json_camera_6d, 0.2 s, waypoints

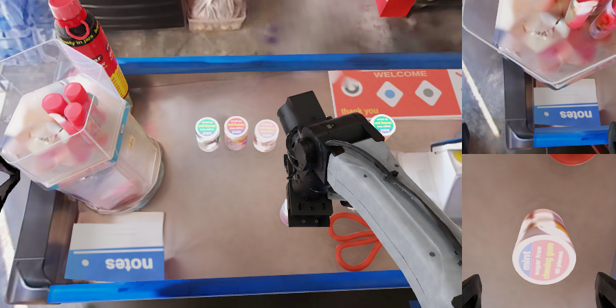R 126 83 635, 0 40 92, 0 92 -40, 80. L -320 26 422, -1 -7 100, 100 0 1, 98. Camera 711, 0 -41 -91
{"right": {"position": [0.126, 0.083, 0.635], "rotation": [1.000, -0.001, 0.002, 0.002, 0.917, -0.399], "gripper": 0.080}, "left": {"position": [-0.320, 0.026, 0.422], "rotation": [0.006, -0.998, -0.068, 1.000, 0.005, 0.012], "gripper": 0.098}}

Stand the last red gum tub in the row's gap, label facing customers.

{"right": {"position": [0.127, 0.105, 0.675], "rotation": [1.000, -0.003, -0.006, 0.000, 0.907, -0.422], "gripper": 0.080}, "left": {"position": [-0.320, 0.026, 0.422], "rotation": [0.007, -0.998, -0.068, 1.000, 0.006, 0.012], "gripper": 0.098}}
